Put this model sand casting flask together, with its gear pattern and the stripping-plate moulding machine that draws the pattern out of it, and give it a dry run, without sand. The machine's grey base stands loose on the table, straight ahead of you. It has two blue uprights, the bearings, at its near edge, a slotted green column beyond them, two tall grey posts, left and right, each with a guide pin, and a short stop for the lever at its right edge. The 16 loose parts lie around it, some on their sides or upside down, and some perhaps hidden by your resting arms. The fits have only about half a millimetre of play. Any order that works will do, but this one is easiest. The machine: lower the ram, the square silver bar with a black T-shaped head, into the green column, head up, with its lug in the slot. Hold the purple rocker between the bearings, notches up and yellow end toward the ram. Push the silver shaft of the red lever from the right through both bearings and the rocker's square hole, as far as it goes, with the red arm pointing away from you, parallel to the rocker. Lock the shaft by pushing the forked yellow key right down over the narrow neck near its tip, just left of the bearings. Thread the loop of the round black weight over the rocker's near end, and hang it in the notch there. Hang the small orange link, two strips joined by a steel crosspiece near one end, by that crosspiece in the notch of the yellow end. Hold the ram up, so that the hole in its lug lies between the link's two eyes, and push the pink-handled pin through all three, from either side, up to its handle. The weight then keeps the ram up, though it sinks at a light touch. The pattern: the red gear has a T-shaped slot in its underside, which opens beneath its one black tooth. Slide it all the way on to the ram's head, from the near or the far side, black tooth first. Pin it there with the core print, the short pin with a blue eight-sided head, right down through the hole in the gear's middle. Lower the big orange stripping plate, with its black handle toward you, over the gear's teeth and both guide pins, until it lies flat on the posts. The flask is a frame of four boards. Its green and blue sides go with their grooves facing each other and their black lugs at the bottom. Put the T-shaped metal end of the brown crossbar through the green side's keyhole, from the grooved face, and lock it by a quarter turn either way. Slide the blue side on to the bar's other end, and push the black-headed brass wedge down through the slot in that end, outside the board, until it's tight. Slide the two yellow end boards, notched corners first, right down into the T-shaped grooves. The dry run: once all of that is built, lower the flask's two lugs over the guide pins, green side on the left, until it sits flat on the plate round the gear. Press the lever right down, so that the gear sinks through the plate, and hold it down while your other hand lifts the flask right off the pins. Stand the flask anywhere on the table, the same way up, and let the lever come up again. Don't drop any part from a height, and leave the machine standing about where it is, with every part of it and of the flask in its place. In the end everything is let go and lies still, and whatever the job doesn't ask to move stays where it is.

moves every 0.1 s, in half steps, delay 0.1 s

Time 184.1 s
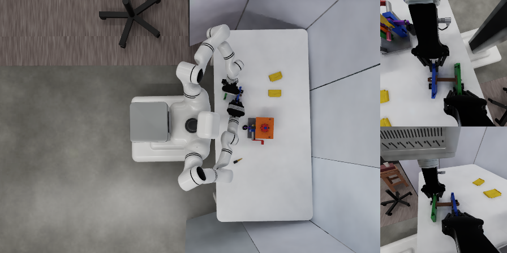C588 R578994304520568571596499473011e544917199 L564999325499599486403502526010e537888371

R500502500500500500506 L502500500500498500506
R506500498
R504498500
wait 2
R502482500 L500482500
R500464500 L500464500
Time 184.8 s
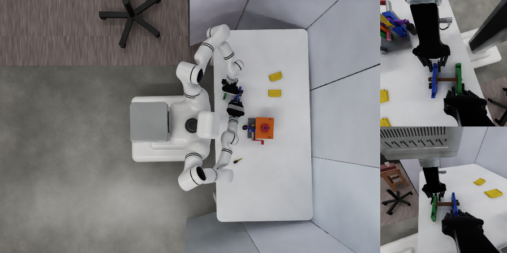C588 R577993305519568571597500474019e543918198 L564998324499599486403502525018e537886372

R500456492502510506500 L502446504498498500500
R501458482501520514500 L506436504494494498500
R500466458511536529500e460516458 L522430501482478491500
R499474436520552541500e435520441 L536428500472462489500
R502492406524558545500 L546444500468456489500
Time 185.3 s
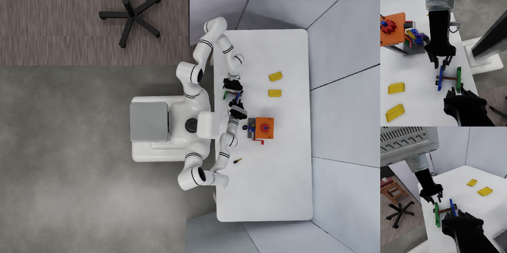C588 R577981299524565572585522452019e534920191 L569982323507596474401509509018e530879377

R501498396526558547500 L552462492466454490500e433504519
R499506388528558549500 L555476484464456490500e438530509
R497506388532558550500 L553484474462458488500
R497510388532556550500 L554486462458462490500
R499512390532552548500 L556486453456468490500
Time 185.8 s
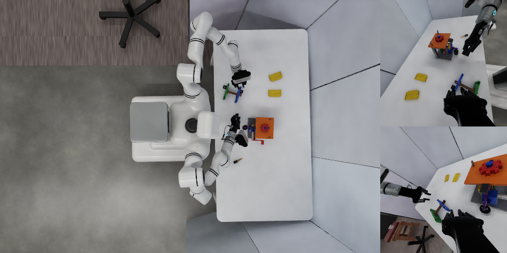C588 R577980273535557574533567433019e515919173 L584974317531581450407516468018e516884378

R498510406526544541500 L553490432454476490500
R498514414520538537500e474466453 L548492416452486492500
R496510422524538535500e453478474 L538504408452494498500
R494512418526542539500 L532514405452500500500
R492510412532548548500 L521520425464502500500
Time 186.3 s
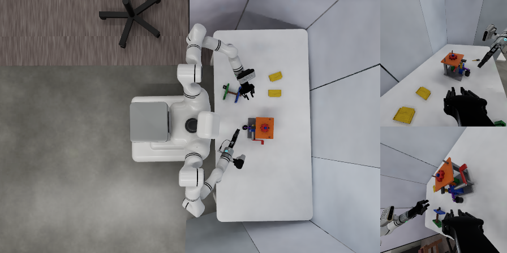C588 R577981252544553573484584449019e505912162 L596975299542554427412505453018e513904369

R488510407536550552500 L516522449476498501500
R486512403538552554500 L509512476490500500500
R486510407536552552500 L503500488
R486508413536554550500 L502494496
R486506417534554550500 L500496498
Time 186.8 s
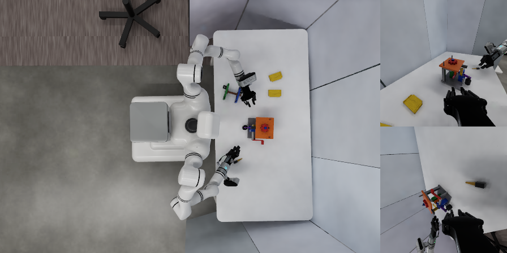C588 R576983230553551568435576493019e492908162 L597978293542547422412499453018e517913360

R485506423534554548500
R487504429532554544500e466474494
R487502441532556542500
R486502449530556537500
R484506461533558534500
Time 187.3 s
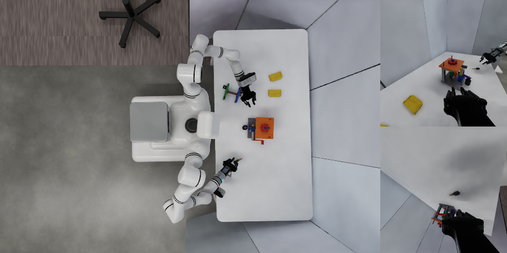C588 R574983213563556555422537551019e483902160 L597978293541547422412500453018e517913360

R485508467533560532500
R493516486533558528500
R500524494531554521500
R508532506518532511500
R512538511504510502500
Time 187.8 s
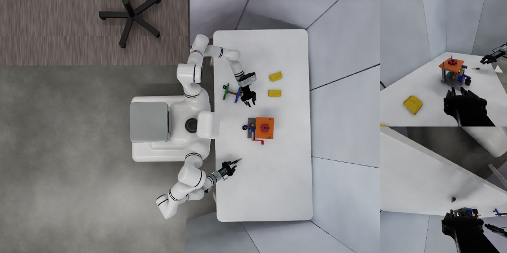C588 R573989207572559536455500589019e476902166 L598978293541547422412500453018e517912361

R510524508
R506504506
R502498504
hold
hold
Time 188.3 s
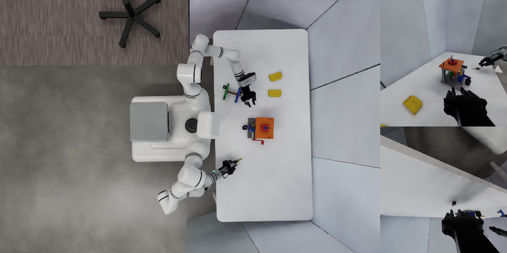C588 R574992208573559535456500590019e476906170 L598978293541547422412500453018e517912361

R508510506
R512520509
R512512509
R510510506
R508514504
R506514504
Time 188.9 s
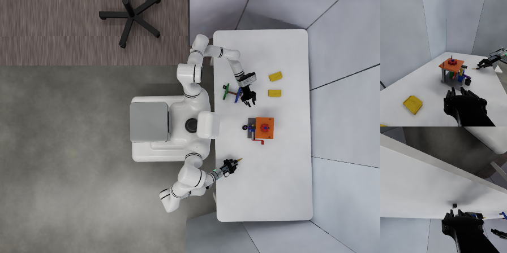C588 R576995209572559535456501590019e479908172 L598978293541547422412500453018e517912361

R506508506
R504510504
R506510504
R506512504
R504504504
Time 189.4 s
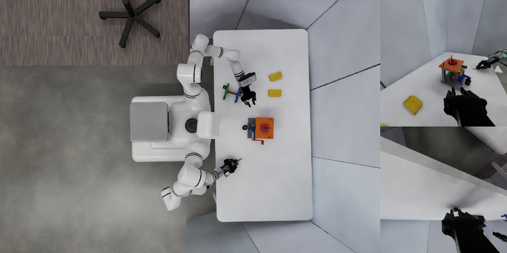C588 R577999209572559535456501590019e480911173 L598978293541547422412500453018e517912361

hold
hold
hold
R500500502502500498488
R500500502502500498488
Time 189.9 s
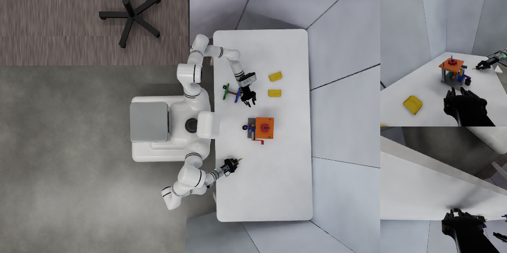C588 R577999210573558536455501589013e481911174 L598978293541547422412500453018e517912361

R498502500500500500494
R498502500500500500495
R498502500500500500495
R498482500 L497490516502492504500
R500464498 L494480534506486508500
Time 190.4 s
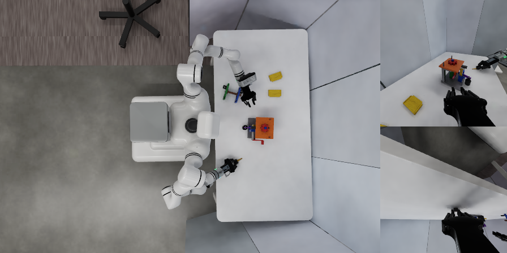C588 R577998210573558536456500590013e481911173 L598977293542547422412499452018e515911362

R500458504484484497490 L485474573513474515500
R498462508468472493490 L479466601517464519500
R503458528455456486490 L476464621519458517500
R504460546447444484490 L474466627519454517500
R511458561445438479490 L475474617517456515500
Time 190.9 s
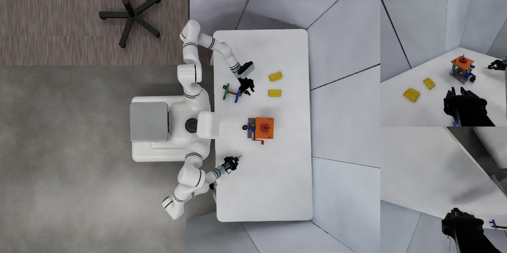C588 R577988216568563539436523574013e487904162 L594967313554560442431493428018e505894375

R515462561445438477490 L479478605517462513500
R517462573449436478490 L486484581514470509500
R519464577451436478490 L499482566510482502500e532418509
R516476549473464487490 L506488534508488500500e566428499
R514478555475462487490e569506523 L498502536508478504500
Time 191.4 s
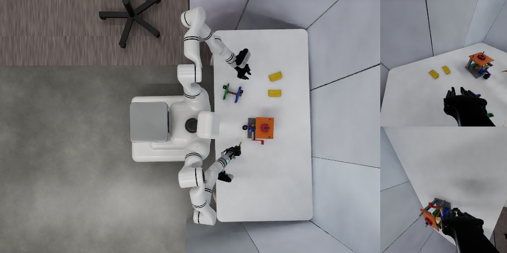C588 R579979234557570543420559511013e526898153 L588965334561572466456494410018e510865382

R504480578463442482490e594508542 L510492552512468503500
R509468605465434478490 L516500545508470500500
R509472601463430476490 L511514519504480502500e512522501
R511470605465428476490 L508510504502490500500e494526504
R509472605465428474490e596470594 L498508498496492502500
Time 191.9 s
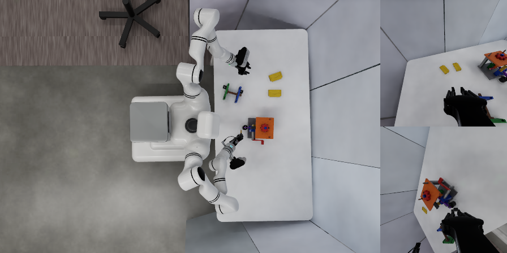C588 R580974255545577546445564446013e552894168 L591965341565574482473500404018e521859381

R507476602467426474490e572470591 L496504502
R501482602471430479490
R505480602473428477490 Le482510503
R501480602475424475490 Le480512505
R502484598477424473490e528440593 L494506500
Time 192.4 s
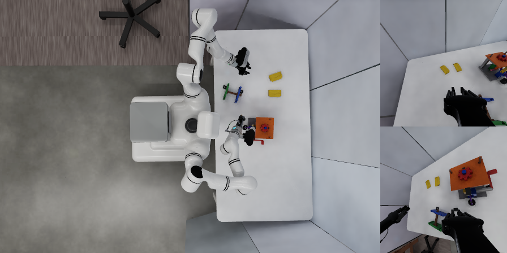C588 R583970279531582548509547412013e571880194 L590966342565574483475500403018e519861382

R502486598479424473490e514448589
R496494590483430479490 L504498500
R496494584487430479490
R497496574491438480490e488454582
R495496566493446482490e485482563 Le484508503
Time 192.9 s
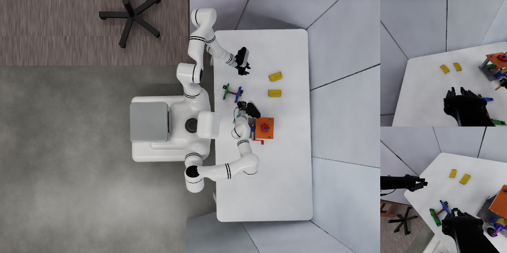C588 R584969300519584550572523434013e573866216 L591966342564574483475499403018e518861382

R490508550493452486490 Le484508503
R490510546495454488490 L496502500
R488518534496458490490
R487524525498464492490e499572486
R488534509498482498490e497570484
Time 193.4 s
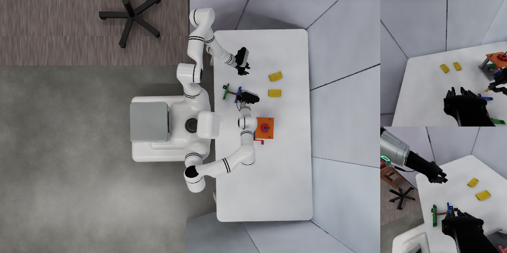C588 R584972309509585551596507472013e571869224 L590966342564575483475499403018e517862382

R490540502
R492522504
R494504506
R498498506
R500498504
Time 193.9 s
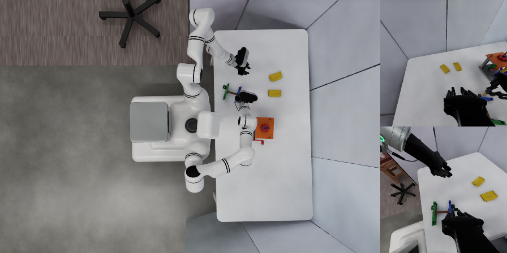C588 R582977309508586550596508472013e570877223 L590966342565574483475500403018e516862382

R498498504
R498498504
hold
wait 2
R502500502
R504500502
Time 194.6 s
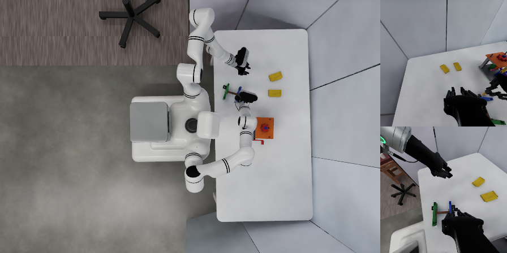C588 R582977309508586551596507473013e570877222 L590966342564575483475500403018e516862382

hold
R500502500e499522488
R498508500e497530486
R496516496
R496512502
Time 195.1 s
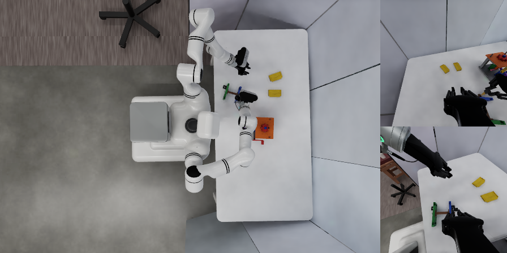C588 R582979309508586551596508473013e569881221 L590966342564575483475500403018e516862382

R498510504
R498510502
R498510500e492526492
R500510502e492528492
R500512500
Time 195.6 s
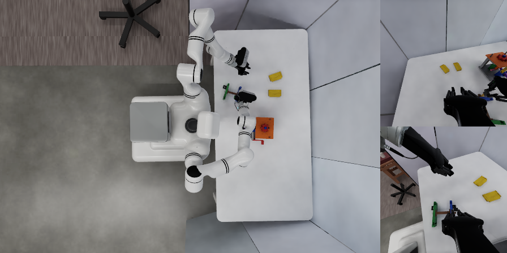C588 R582981310508586551596508473013e568884221 L590966342564575483475500403018e516862382

R498510500
R500510502
R502512502
R500510500
R500510500
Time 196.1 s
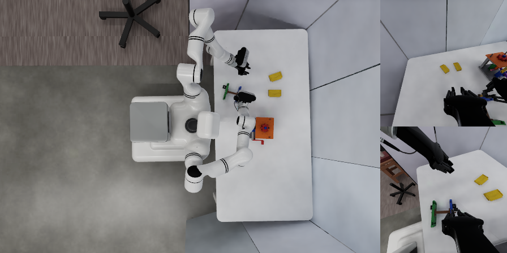C588 R581984310508586551596508473013e567887221 L590966342564575483475500403018e516862382

R502512500
R500510502
R500508502
R500508500e492518496
R500506500e494518496
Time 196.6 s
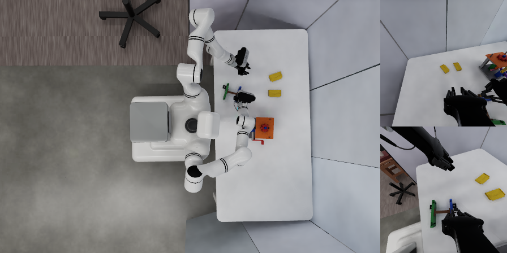C588 R582986310508586551596508473013e566889222 L590966342564575483475500403018e516862382

R500508498
R500504500
R500504498
hold
hold
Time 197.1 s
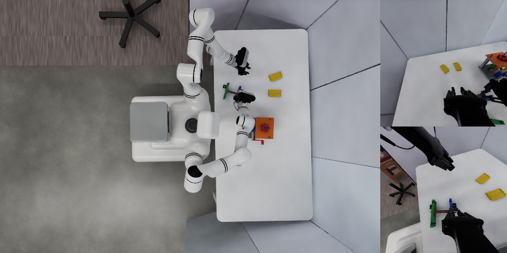C588 R582987310508585552596508473013e565890222 L590966342564575483475500403018e516862382

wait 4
R500502498500500500514 L500500500500500500537
R500502498500500500509 L500500500500500500537
R500502498498500500506 L500500500500500500525
L500500500500500500508
hold
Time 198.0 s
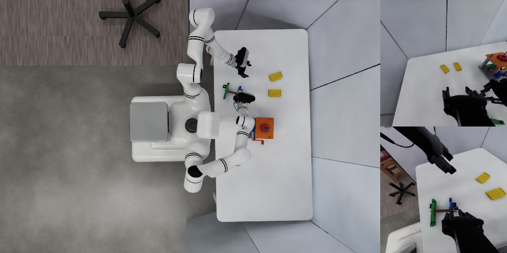C588 R581987310507586551596508473022e565891221 L590966342564575483475500403054e517862382

hold
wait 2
R497496484 L514502491500498502500
R491492468 L529504479500496504500
R494488450502500496500 L558512455502494506500
R497484442 L575522439502490508500
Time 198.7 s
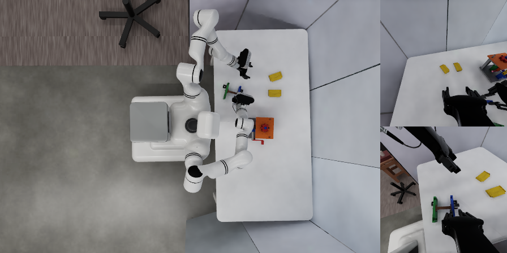C588 R579986305507585552596508472022e567890213 L595968338562577486479499402054e527865379

R500478416506502494500e507508390 L587532426500488510500e612552449
R503470396510506492500e491522355 L590542424501488512500e605560435
R514472374510510490500 L584554422499484512500
R518468371510510490500 L584558422499484512500
R522468369512510491500 L571564433501486512500
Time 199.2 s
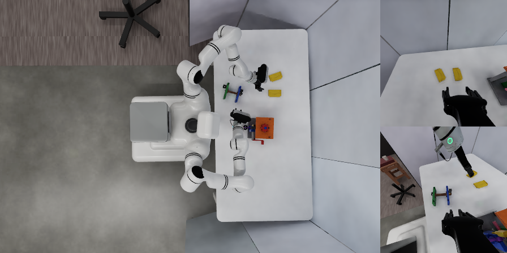C588 R577979283513580558595505471022e565890187 L615979323556583494491499400054e550875365

R524466371514510491500 L565562443502488510500e546564414
R526472367514512491500 L538552462502492508500e515564445
R526472369516512491500e427446395 L515542481498492506500
R530476369518512491500 L502526498
R536478372519512489500 L502506498
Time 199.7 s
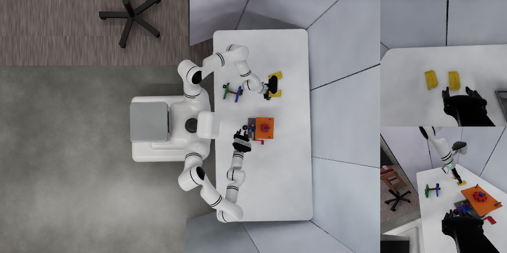C588 R583970253525569568593502464022e550882156 L627991314550587499499500400054e560887349

R544488376521512487500 Le490516504
R545496384523512487500 Le488518505
R544524424523510489500e458562494 L498504506
R540548464521508489500e463602516 L498502506
R510552502514502495500
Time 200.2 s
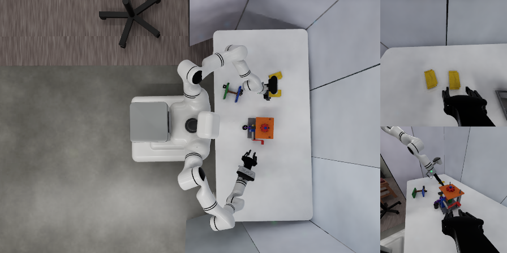C588 R597973224541550576589498454022e540882150 L626992314550587499499500400054e559890349

R503538522510502498500
R503514522506500498500
R498504510e490516504
Re490506500
R496504498
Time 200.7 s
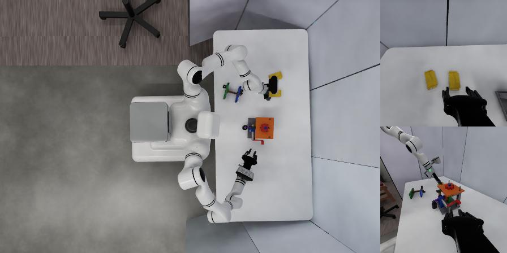C588 R598977227542546578588499453022e538893153 L627992314550587499499500400054e559890349

hold
hold
hold
hold
L518510499
L532516497
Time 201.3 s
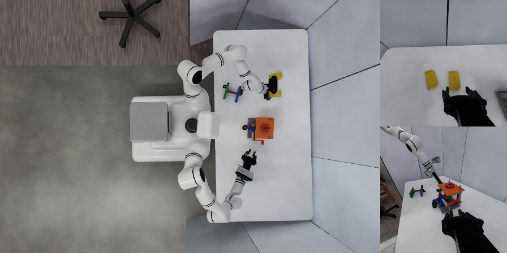C588 R597978227542546578588499453022e537893153 L627992314550587500499500400054e559890349

L526510493
L514514491
L512518495
L510518494
L508512494e497518486
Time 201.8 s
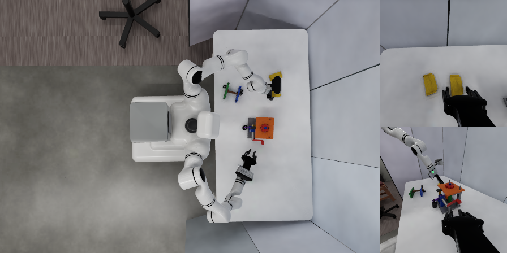C588 R597978227542546578588499453022e537893153 L633996314550587500500500400054e560892344

L504506494e494516492
L500510498
L502514502
L502514498
L500514496
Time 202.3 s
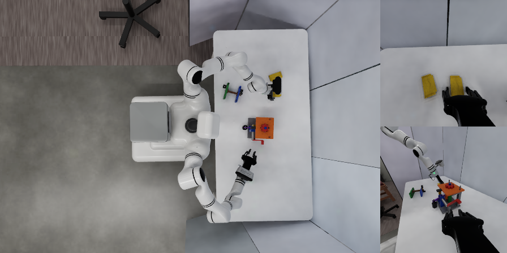C588 R597978227542546578588499453022e537893153 L634999314550587500500500400054e560895342

L500510496
L498506498
hold
hold
hold
R500500500500500500489 L500502498500500500479
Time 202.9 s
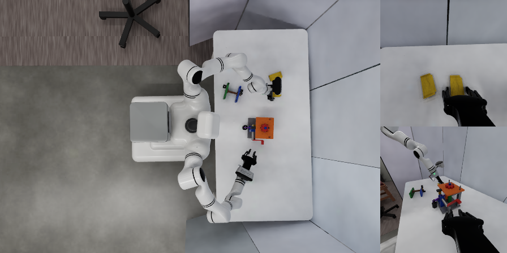C588 R597978227542546578588499453022e537893153 L634999314550587500499500400054e559896341

R500500500500500500489 L500500500502500500479
R500500500500500500493 L500500498500500500486
L498500496500500500492
L500500498500500500491
L500500500500500500491
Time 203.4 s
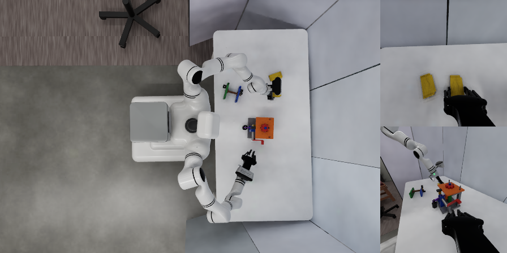C588 R597978227542546578588499453012e538892153 L634999314550587500499500400043e559896342

hold
R501486514502500504500 L500480502
R501472530502500508500 L500462502
R504446552503500516500 L496438502494498490490
R505428566505500524500 L484426497487500479490
R506416580505500530500e546434502 L456424494483502471490
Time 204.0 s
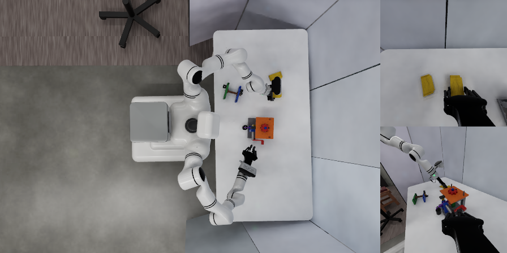C588 R597967238536548580587513453012e544885154 L631989310555583494498494400043e554894350

R506418586504500534500e557430517 L436420495479500467490
R506420592502498534500 L421422486478502465490
R506424598504498542500 L415424484476502465490
R509434605504498542500 L413434480473502467490
R507448606502498542500e570446591 L417442480473502469490e312550503
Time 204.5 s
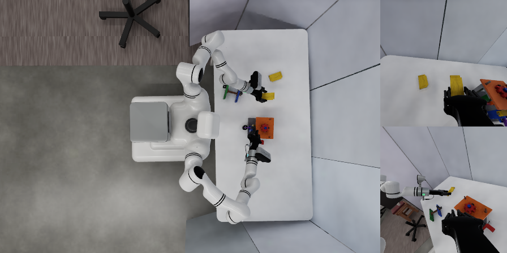C588 R598949262517554582573549453012e560869164 L612969304578558477491474404043e523903364

R499486608500498540500e556488597 L429456479475502471490
R493524602498496536500 L439468481477502475490
R487540571499496526500 L457484486483502479490
R486536543499496512500 L470496489487502483490
R491524516498498506500 L484508491488500489490
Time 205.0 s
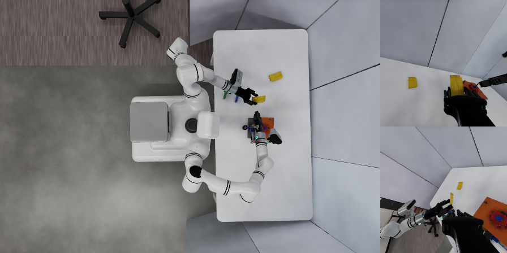C588 R599951283502556582555568452012e571867183 L600960299587533464478461411043e485913351

R496510504 L494516492488498491490e464532364
Re494514490 L502506494492500494490
Re495514488 L502500500494498500490
R500506496
hold
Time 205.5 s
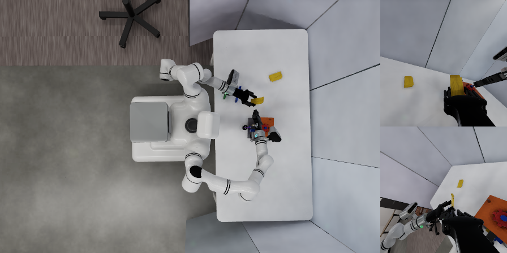C588 R598953283500557582556568452012e571871184 L599962297588528463477457413043e476918331

hold
hold
hold
hold
hold
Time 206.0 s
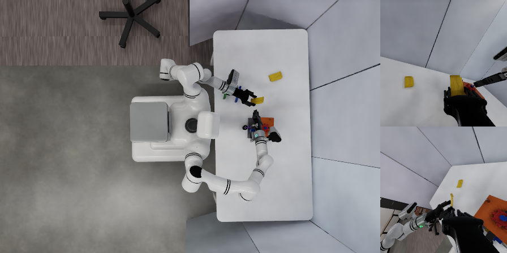C588 R598953283501557582556568452012e571871185 L599962298588529463477457413043e476918331

hold
R509504516
R519506533502502500500
R518506543
R514506541500500500500
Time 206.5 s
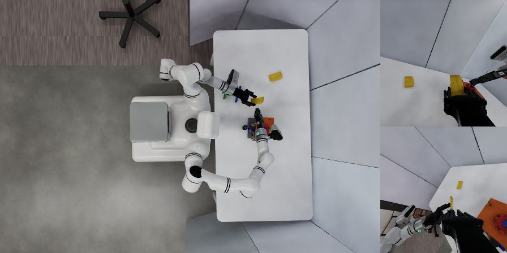C588 R602954288502557582555568452011e572873188 L599962298588529463477457413043e476918331

R512506535e499528522
R505504518e496528504
R502512510
R503510514
R503506518
